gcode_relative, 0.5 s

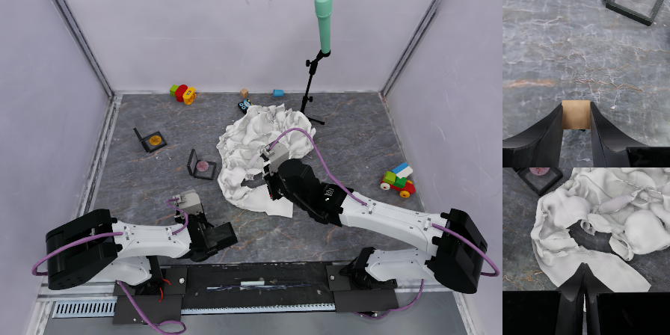R 252 -27 161, 71 50 -49, 58 -82 0, 0. L 189 200 47, 85 29 -43, 31 -95 -1, 25. Camera -144 43 902, 51 -3 -86, -3 -100 2

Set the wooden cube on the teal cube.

T2 G91 G1 X0.2 Y-0.6 Z0.0 A0.2 B0.1 C-0.5 S47.1
